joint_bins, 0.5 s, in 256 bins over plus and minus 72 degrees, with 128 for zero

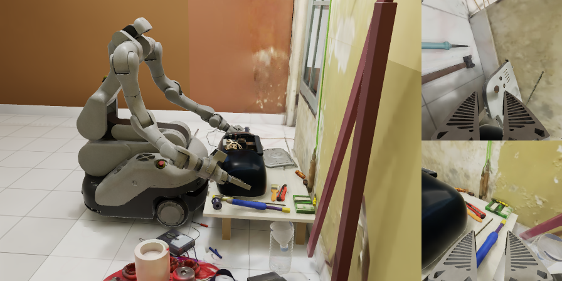R joints -46 17 52 -94 -46 7 72, 547 -327 308, 80 33 -51, 46 -88 15, 66. L joints 43 25 1 -49 -96 19 -3, 632 391 194, 83 -8 -55, 52 -24 82, 54. Camera 549 -1830 1065, -9 93 -34, 99 10 0

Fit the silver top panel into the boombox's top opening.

128 128 128 128 128 128 128 139 110 125 135 160 134 128 111 25
